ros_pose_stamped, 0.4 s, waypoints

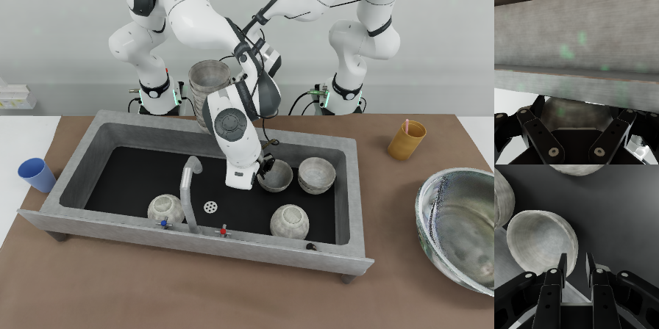R 528 7 99, -22 22 -95, 46 -83 -30, 26. L 348 -127 135, 87 -48 -10, 48 88 -1, 85. Camera 1046 -44 895, -58 2 -81, 1 100 2
right_pose: {position: {x: 0.5283, y: 0.0065, z: 0.0986}, orientation: {x: -0.954, y: -0.254, z: 0.080, w: 0.137}}
right_gripper: {position: 0.0256}
left_pose: {position: {x: 0.3475, y: -0.1274, z: 0.1352}, orientation: {x: 0.181, y: 0.720, z: -0.170, w: 0.648}}
left_gripper: {position: 0.0854}

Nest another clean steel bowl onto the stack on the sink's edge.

right_pose: {position: {x: 0.5186, y: 0.0133, z: 0.0691}, orientation: {x: -0.954, y: -0.254, z: 0.081, w: 0.137}}
right_gripper: {position: 0.0258}
left_pose: {position: {x: 0.3476, y: -0.1275, z: 0.1354}, orientation: {x: 0.180, y: 0.720, z: -0.171, w: 0.648}}
left_gripper: {position: 0.0816}
